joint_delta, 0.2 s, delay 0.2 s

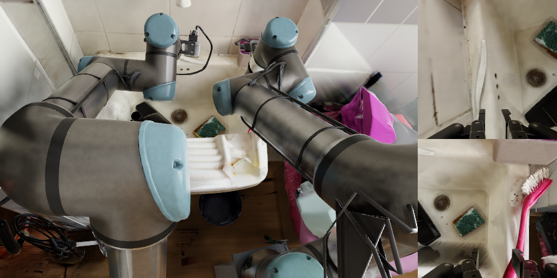R joints -83 -102 -117 -46 89 -165, 528 -303 77, 9 -1 -100, -14 -99 0, 47. L joints -104 -125 -94 -24 88 -87, 704 -91 78, 44 -14 -89, -85 26 -46, 24. Camera 83 7 862, 37 -18 -91, -22 -97 10

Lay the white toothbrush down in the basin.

R457514502491493547495 L479471555467469573501
